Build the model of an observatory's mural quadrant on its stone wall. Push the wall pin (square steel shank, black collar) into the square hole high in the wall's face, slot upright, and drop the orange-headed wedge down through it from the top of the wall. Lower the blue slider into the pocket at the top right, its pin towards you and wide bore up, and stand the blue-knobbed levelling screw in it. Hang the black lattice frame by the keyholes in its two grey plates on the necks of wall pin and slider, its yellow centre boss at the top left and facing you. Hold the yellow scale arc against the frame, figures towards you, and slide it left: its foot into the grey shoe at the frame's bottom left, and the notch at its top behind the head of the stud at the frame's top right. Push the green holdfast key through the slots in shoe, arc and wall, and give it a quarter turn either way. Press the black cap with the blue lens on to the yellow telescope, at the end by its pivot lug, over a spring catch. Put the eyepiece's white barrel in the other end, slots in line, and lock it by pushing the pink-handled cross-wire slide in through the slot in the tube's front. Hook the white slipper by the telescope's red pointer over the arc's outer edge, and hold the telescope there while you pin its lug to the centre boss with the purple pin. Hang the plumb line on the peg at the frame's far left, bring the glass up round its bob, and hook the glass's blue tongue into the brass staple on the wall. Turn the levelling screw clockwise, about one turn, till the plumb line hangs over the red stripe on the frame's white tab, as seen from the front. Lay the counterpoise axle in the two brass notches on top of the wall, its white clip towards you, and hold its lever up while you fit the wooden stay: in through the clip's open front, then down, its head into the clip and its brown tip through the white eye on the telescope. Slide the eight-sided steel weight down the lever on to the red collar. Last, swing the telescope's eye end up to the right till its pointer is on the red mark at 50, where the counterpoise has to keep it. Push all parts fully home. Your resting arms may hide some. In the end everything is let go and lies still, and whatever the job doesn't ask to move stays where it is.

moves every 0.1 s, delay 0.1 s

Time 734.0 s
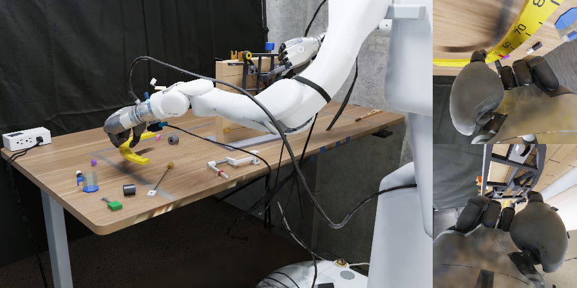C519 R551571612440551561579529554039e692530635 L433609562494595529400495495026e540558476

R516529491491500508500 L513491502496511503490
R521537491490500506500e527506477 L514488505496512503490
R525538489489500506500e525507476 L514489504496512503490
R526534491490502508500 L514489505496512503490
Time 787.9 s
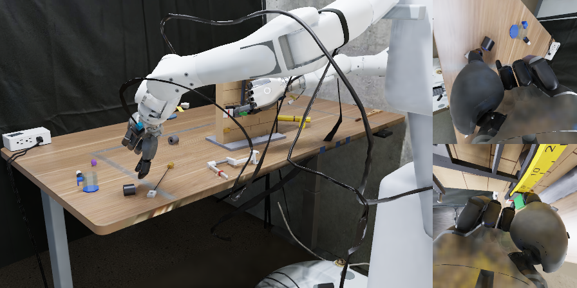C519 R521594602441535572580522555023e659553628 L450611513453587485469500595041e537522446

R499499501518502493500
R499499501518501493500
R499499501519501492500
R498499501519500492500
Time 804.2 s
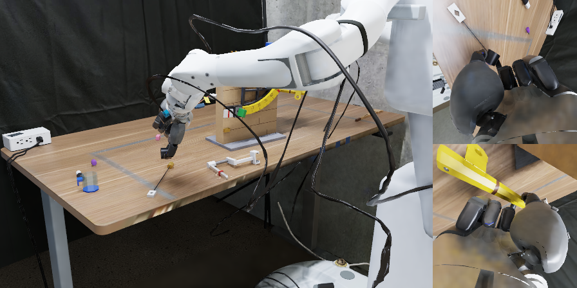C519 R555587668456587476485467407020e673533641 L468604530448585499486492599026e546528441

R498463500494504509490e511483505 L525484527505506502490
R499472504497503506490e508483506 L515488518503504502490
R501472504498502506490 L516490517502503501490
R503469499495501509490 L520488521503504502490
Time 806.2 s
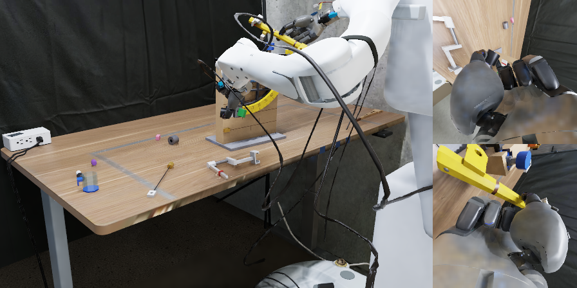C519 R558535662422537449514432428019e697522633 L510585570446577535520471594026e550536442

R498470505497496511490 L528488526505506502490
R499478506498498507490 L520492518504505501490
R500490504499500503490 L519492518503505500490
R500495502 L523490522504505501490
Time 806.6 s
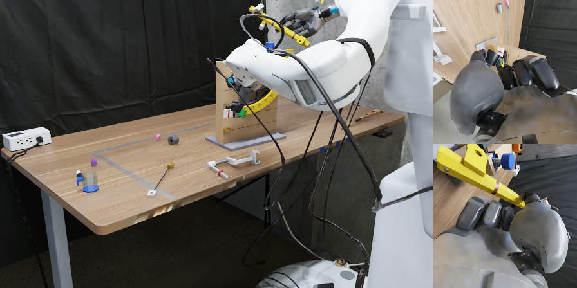C519 R558530663421530447521431431019e697527632 L518583577448575541525467591026e549537444

R500495501 L528487525505506502490e496510510
R500496501 L520491517503504501490
R500496501e497505500 L519491518503504501490
R500496501e497506500 L523490522504505501490
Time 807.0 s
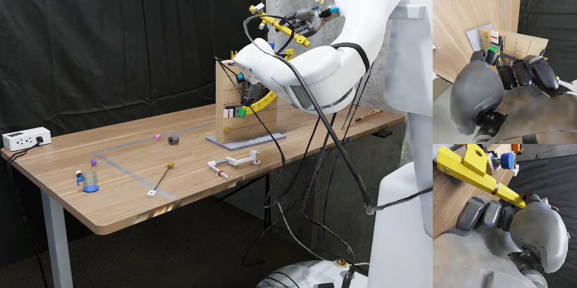C519 R558529663421529446521431431019e696527632 L528579585449571549532463587026e548540447

R500496501 L529487525505506501490
R500497501 L520491517503504501490
L520490517503504501490
L522489521503504502490
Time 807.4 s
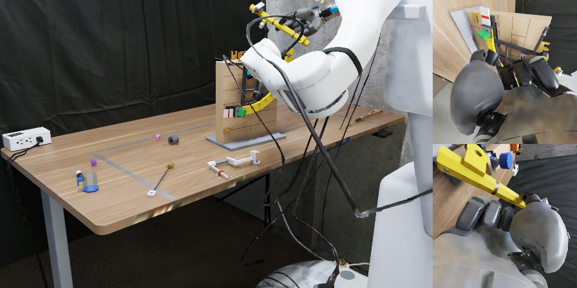C519 R558529663421529447521431431019e696528632 L535577592451569554536460584026e545543450

L528486525504505502490
L520490518503504502490
L519489518503504502490
L522487522504504502490
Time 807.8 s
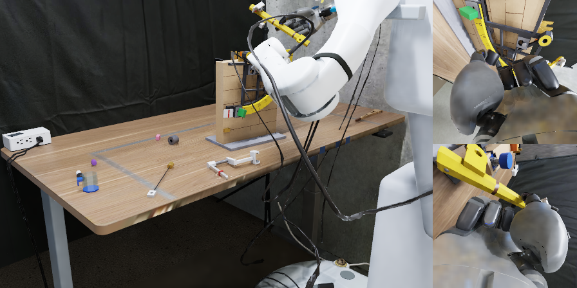C519 R558529663421529447521431431019e696528632 L544574599452566558542459581026e543546456

L528484525505505502490
L519488518503503501490
L518488518503503501490
L522486522503503502490
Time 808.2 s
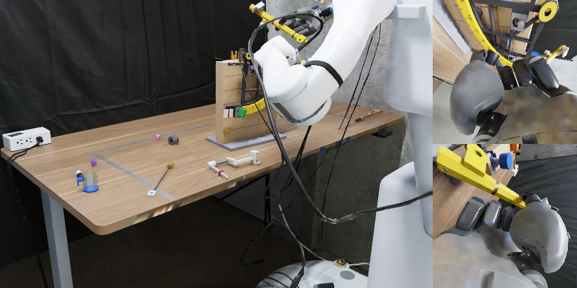C519 R558529663421529447521431431019e696528632 L552570606454562563546456577026e541551463

L527484525504504503490
L520486518503503502490
L519487519503503502490
L521485523503503502490
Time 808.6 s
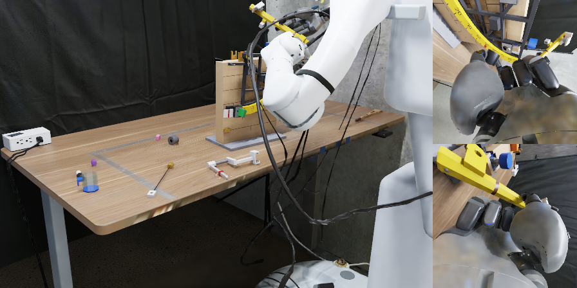C519 R558529663421529447521431431019e696528632 L560565614454559567550455574026e540556472

L525482526503503502490
L517486519503502502490
L517486519503502502490
L519486523502502503490
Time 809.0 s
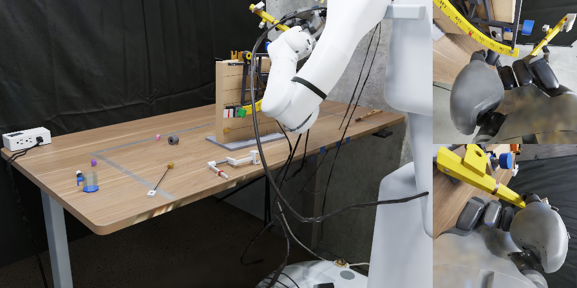C519 R558529663421529447521431431019e696528632 L569560623454555570554454571026e541561485

L523482527503502504490
L516486519503502503490
L517486518502502502490e496501527
L518485523502502503490
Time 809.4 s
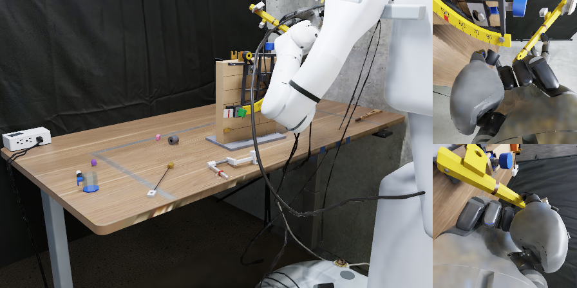C519 R558529663421529447521431431019e696528632 L575556630453552572556455569026e541564496

L522482526503502503490
L516487518503502503490
L514489515502502502490
L512491514501501502490
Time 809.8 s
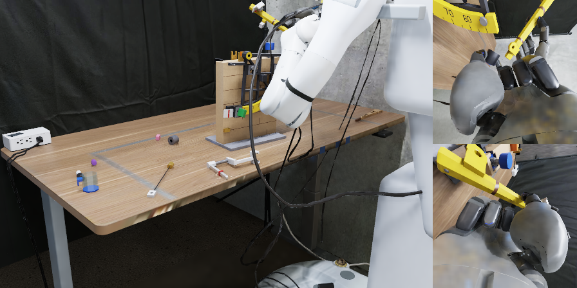C519 R558529663421529447521431431019e696528632 L581551638453548574559455566026e542564506

L512490514
L510492511501501502490
L507493509
L505495507501501501490
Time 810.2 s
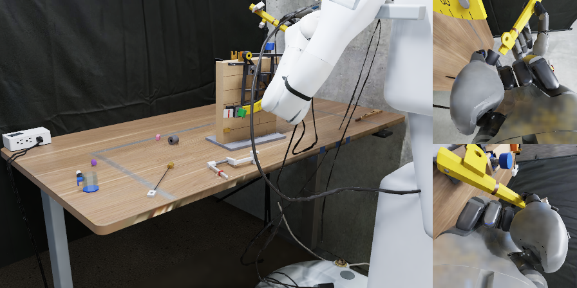C519 R558529663421529447521431431019e696528632 L586548643453546575561455565026e543564513

L504496506
L505496506501501501490
L505495506
L505496506
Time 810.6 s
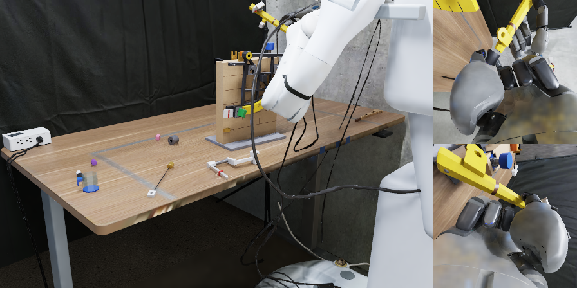C519 R558529663421529447521431431019e696528632 L587546645453545576562455564026e544564516

L502497504
L501498502
hold
hold
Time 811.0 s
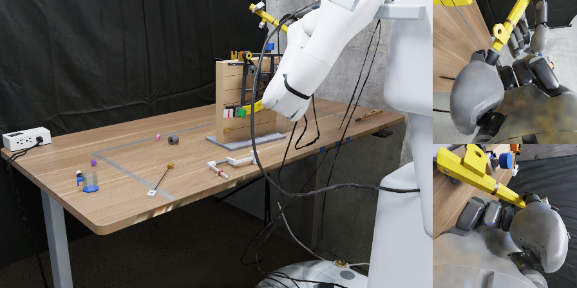C519 R558529663421529447521431431019e696528632 L588545646453544577562455564026e544564517

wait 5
L500503502502500501490
L500505504504500502490
L502508504504501502490
L503509504504501501490
L502507503503501501490
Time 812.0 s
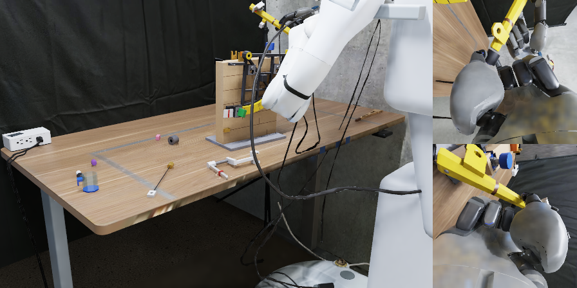C519 R558529663421529447521431431019e696528632 L588547648452538579564452561026e544564515

L501506500
L500503499
hold
hold
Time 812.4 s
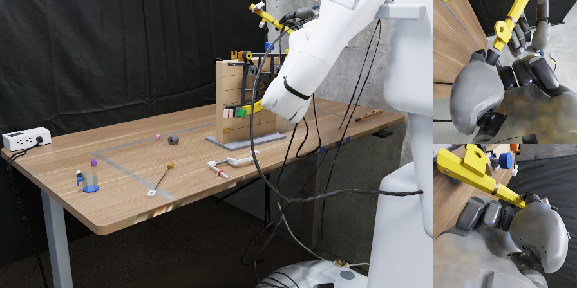C519 R558529663421529447521431431019e696528632 L588548648453537580564452560026e544564514

hold
L498499501502499500490
L495497503504498500490
L497498503
hold
L499500501
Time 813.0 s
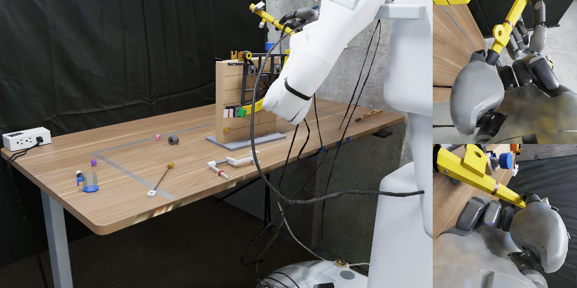C519 R558529663421529447521431431019e696528632 L587547649451534580563450559026e544565513

L498500500
L498498500
L498496500
L498497502
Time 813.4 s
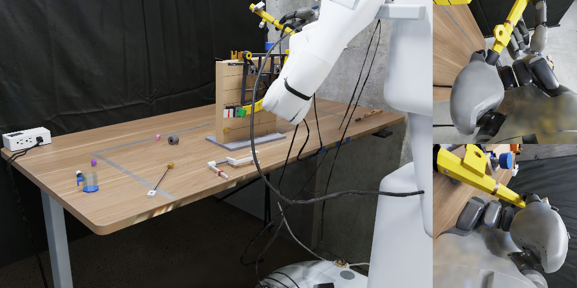C519 R558529663421529447521431431019e696528632 L587547649452534580563450559026e544565513

L497498503
L496498502
L496496499
L496496500
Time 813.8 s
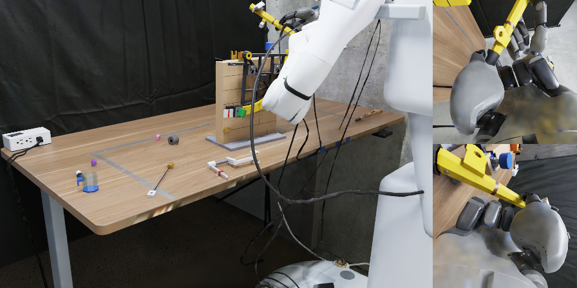C519 R558529663421529447521431431019e696528632 L586547649451534580563450559026e543565513

L497496502
L498497502
L498498502
L498498501
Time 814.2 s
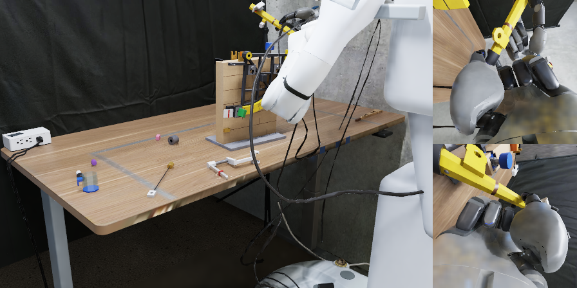C519 R558528663421529447521431431019e696528632 L586546650451534580563450559026e543564513

L498498501
L498498501
L498498501
L499498501
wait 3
L498498501
L496497502
L495497502
L493496503
L492496503
